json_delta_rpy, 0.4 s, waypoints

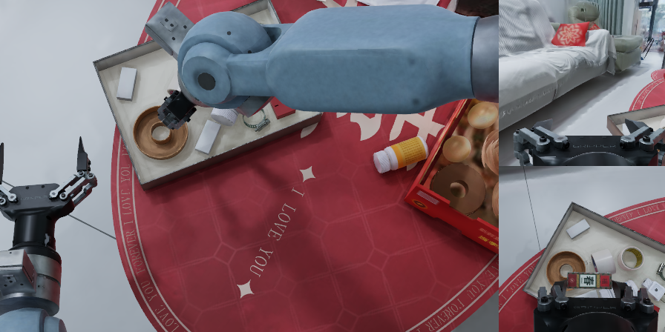R 543 -6 113, 25 15 -96, 55 -84 1, 66. L 534 198 127, 94 -17 -29, -18 -98 -1, 104. Camera 164 7 1101, 26 -7 -96, -26 -97 0

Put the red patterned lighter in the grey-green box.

{"right": {"position": {"x": 46.4, "y": 18.5, "z": -10.0}, "rotation": {"roll": 0.1, "pitch": -1.3, "yaw": 6.3}, "grip": 0.25}}
